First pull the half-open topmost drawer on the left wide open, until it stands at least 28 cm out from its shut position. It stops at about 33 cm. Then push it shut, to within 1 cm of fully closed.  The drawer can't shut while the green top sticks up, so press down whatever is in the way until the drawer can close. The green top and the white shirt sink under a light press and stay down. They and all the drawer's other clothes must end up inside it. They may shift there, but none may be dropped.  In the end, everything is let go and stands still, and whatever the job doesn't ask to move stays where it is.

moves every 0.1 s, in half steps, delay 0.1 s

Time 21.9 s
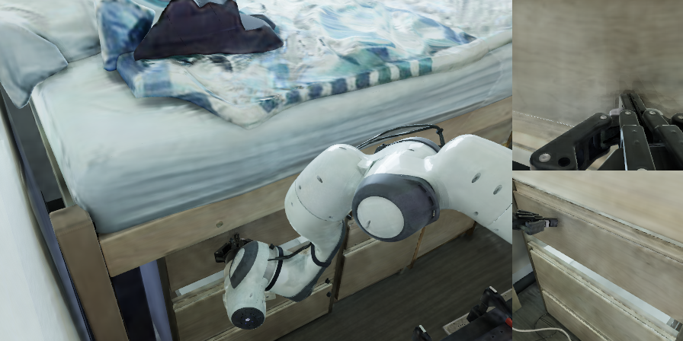C537 R486728475491531595402513486001e556611390

R500500500500500500500
hold
hold
hold
hold
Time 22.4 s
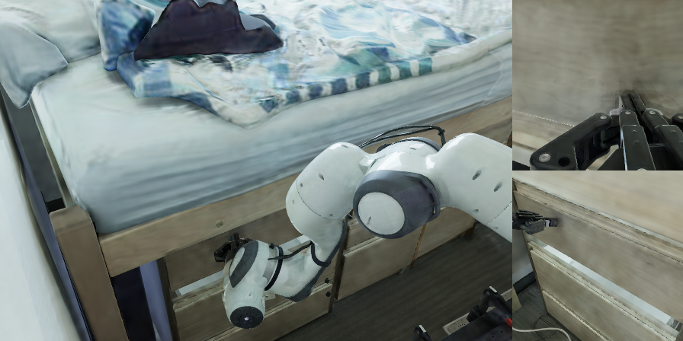C537 R486728475491531595402513487001e557611391

Re495500492
Re493498491
R512498473498496500500
R524496446494494500500
R536494419492490501500
R536490425492492503500
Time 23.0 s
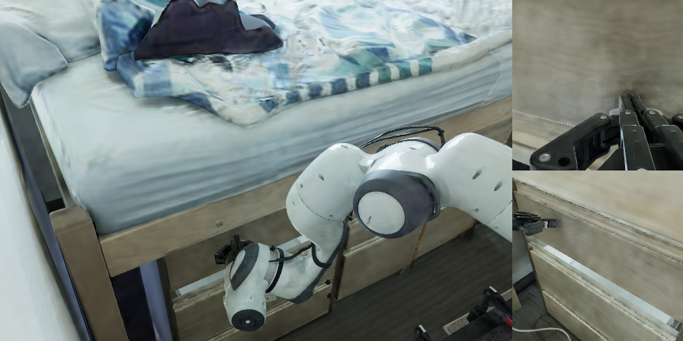C537 R486729473490531594402514485001e557610391

R544474418490494499500
R549462416490498497500
R553456409488500497500e513398487
R552458418488502497500e515406491
R559438407481504493540
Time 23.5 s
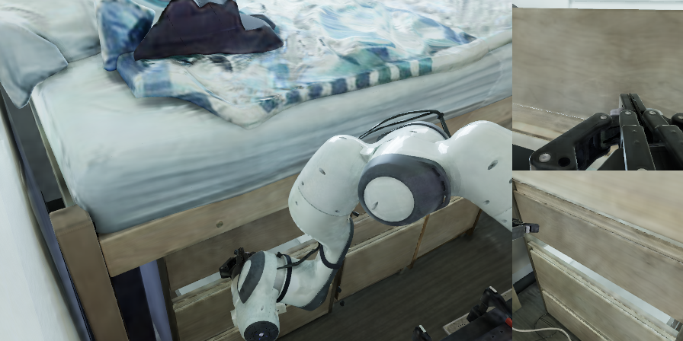C537 R489727460486536592403515480001e557601388

R566420398475506490540
R564428419479506490540
R553444441483506491540
R547470464488504495540
R542492477490506495540
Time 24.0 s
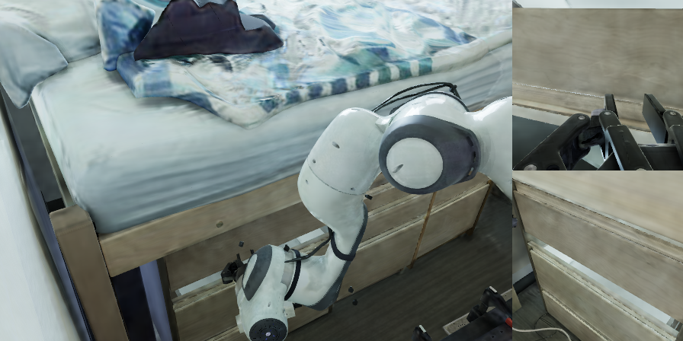C537 R493717449487543590404516478034e560586387

R539502481490506497540
R533504481490506497538
R523498484492504499530
R513492489496502498521
R506492496498502500513
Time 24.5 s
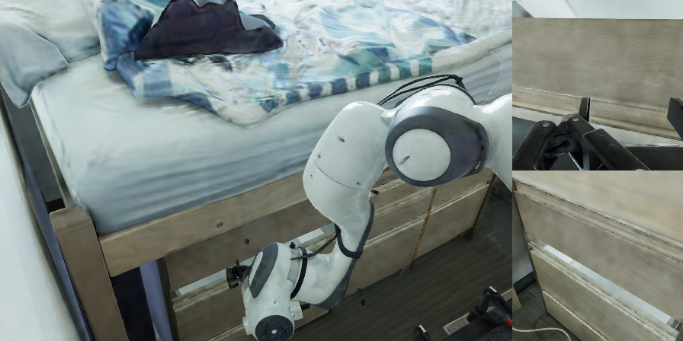C537 R498717446490547588404517480076e561583386

R502496498
hold
R498504500
R496504500
R496504500
R496504502
R496504502
R496504502
R496504502
R496504500
R496504502
R496504502
R496504502
R498504500
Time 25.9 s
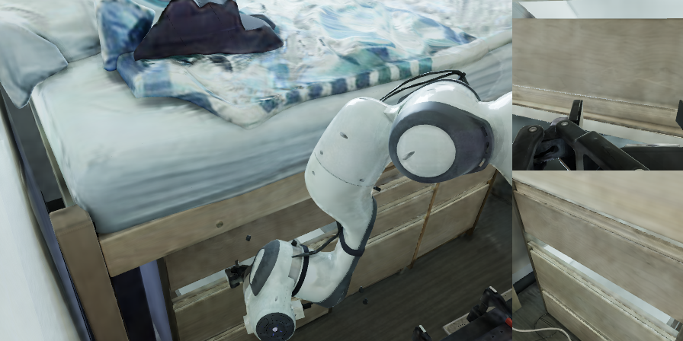C537 R498716446490547588403517480085e562582386

hold
hold
hold
hold
hold
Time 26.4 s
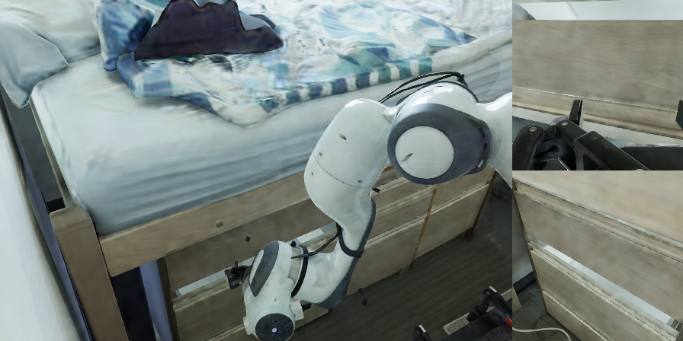C537 R498717446490547588403517480085e562582386

hold
hold
hold
hold
hold
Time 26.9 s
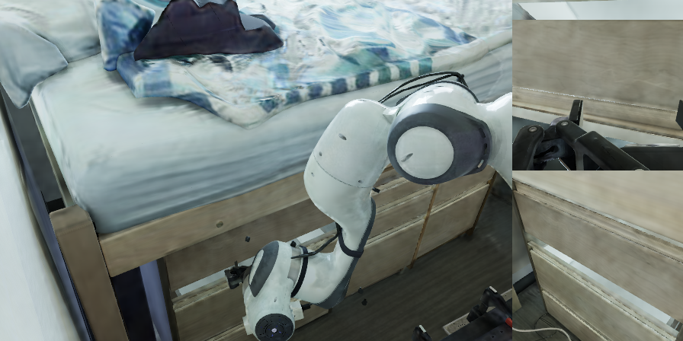C537 R498717446490547588403517480085e562582386

done
